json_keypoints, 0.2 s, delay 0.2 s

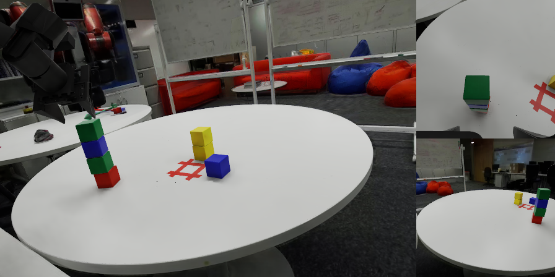R 351 33 230, 62 45 -64, 59 -81 0, 74. Camera 45 -583 328, 75 57 -32, 55 -82 -16
{"arm": {"points": [276.8, -21.6, 307.2, 323.8, 70.7, 230.4, 379.0, -5.4, 230.3]}}

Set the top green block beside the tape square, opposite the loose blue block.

{"arm": {"points": [283.8, 1.3, 301.2, 330.7, 92.5, 223.2, 384.7, 15.6, 222.3]}}
